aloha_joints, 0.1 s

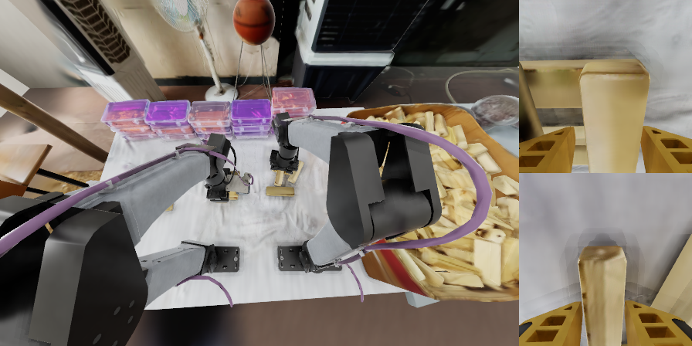R joints 13 105 65 -50 0 26, 310 -89 25, 1 1 -100, -24 -97 -1, 27. L joints -9 85 44 -48 -1 81, 219 128 39, 1 1 -100, -100 0 -1, 44. Camera 54 1 554, 42 -1 -91, -1 -100 0
[-0.161, 1.488, 0.761, -0.840, -0.013, 1.414, 0.47, 0.227, 1.840, 1.142, -0.865, -0.005, 0.461, 0.29]

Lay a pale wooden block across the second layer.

[-0.070, 1.397, 0.896, -1.053, -0.006, 1.354, 0.55, 0.304, 1.762, 1.270, -1.060, 0.001, 0.503, 0.08]
